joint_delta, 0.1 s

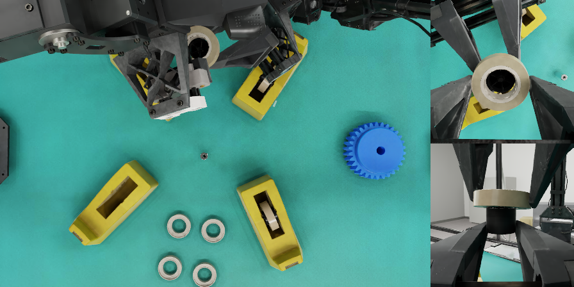R joints -35 32 15 -61 -94 41, 122 28 233, -54 75 38, 81 59 -1, 23. L joints 15 0 -4 0 69 0, 117 39 272, 11 -39 -91, -96 -27 0, 47. Camera -1 13 722, 2 0 -100, 1 -100 0

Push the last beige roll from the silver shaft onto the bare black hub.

R500501500499499499477 L500515488498508500455
